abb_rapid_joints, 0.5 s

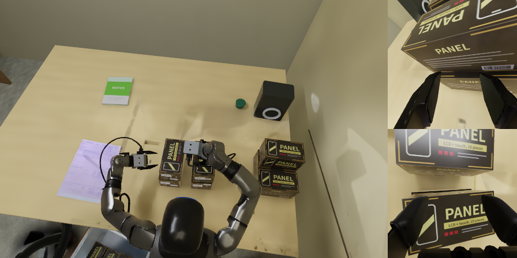R joints -118 -48 72 9 42 56 64, 331 -9 221, 21 45 -86, 97 -3 22, 66. L joints -43 63 -18 30 -31 -21 -74, 333 170 141, 34 -84 -41, -88 -14 -45, 47. Camera -100 -15 1121, 53 2 -85, 8 -100 2
T_ROB_R: MoveAbsJ [-118.4,-47.6,71.9,9.2,41.8,55.7,64.0], vmax, fine, tool0;
T_ROB_R: g_MoveTo 65.8;
T_ROB_L: MoveAbsJ [-43.3,63.4,-17.6,30.0,-31.4,-21.0,-74.2], vmax, fine, tool0;
T_ROB_L: g_MoveTo 47.1;

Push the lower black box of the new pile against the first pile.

T_ROB_R: MoveAbsJ [-119.0,-57.6,68.2,3.1,38.7,56.8,71.2], vmax, fine, tool0;
T_ROB_R: g_MoveTo 66.3;
T_ROB_L: MoveAbsJ [-45.9,59.3,-22.8,37.9,-19.2,-28.9,-71.6], vmax, fine, tool0;
T_ROB_L: g_MoveTo 66.4;
